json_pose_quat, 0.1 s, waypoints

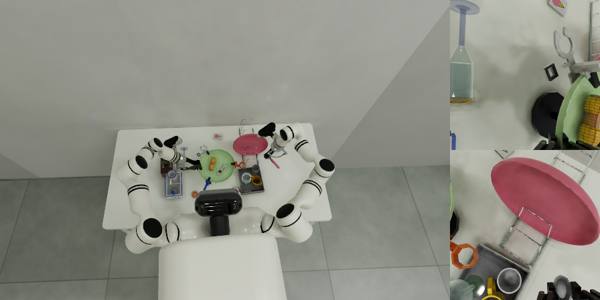R 431 -282 141, 17 13 -98, 54 -84 -2, 23. L 405 88 114, 0 -55 -84, 1 -84 55, 6. Camera -187 -10 1438, 46 -3 -89, -9 -100 -1
{"right": {"position": [0.431, -0.282, 0.141], "rotation": [0.037, -0.955, -0.277, -0.097], "gripper": 0.023}, "left": {"position": [0.405, 0.088, 0.114], "rotation": [0.286, 0.958, 0.004, 0.001], "gripper": 0.006}}

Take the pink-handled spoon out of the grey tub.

{"right": {"position": [0.361, -0.195, 0.156], "rotation": [0.027, -0.877, -0.478, -0.052], "gripper": 0.000}, "left": {"position": [0.405, 0.087, 0.114], "rotation": [0.287, 0.958, 0.005, 0.007], "gripper": 0.000}}
